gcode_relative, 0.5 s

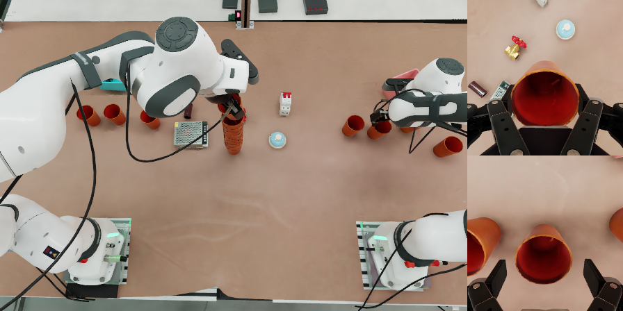R 421 -528 88, 0 0 -100, -1 -100 0, 88. L 350 50 364, 17 -24 -96, -80 -60 1, 68. Camera -39 29 1061, 32 2 -95, 1 -100 -1

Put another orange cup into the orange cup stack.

T1 G91 G1 X0.6 Y-0.1 Z-11.0 A0.0 B0.0 C0.0 S88.6
T2 G91 G1 X-1.3 Y2.6 Z-7.4 A0.0 B0.0 C0.0 S28.3
